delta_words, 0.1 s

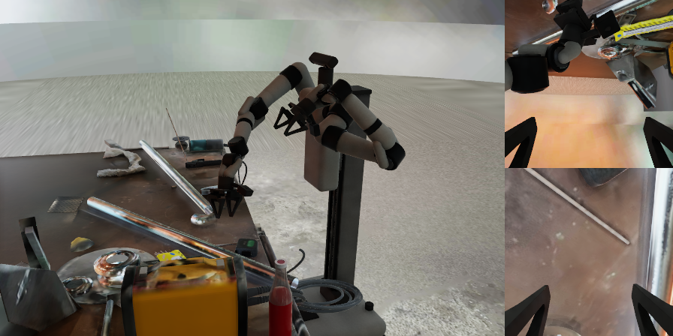R -97 729 1521, -4 95 -32, -61 -28 -75, 69. L 101 436 1581, -74 63 -25, 33 1 -95, 89. Camera 816, 0 34 94, 100 0 0

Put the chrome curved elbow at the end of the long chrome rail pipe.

R left 19 away 16 tipaway 5 ccw 7 tipleft 5 open 1
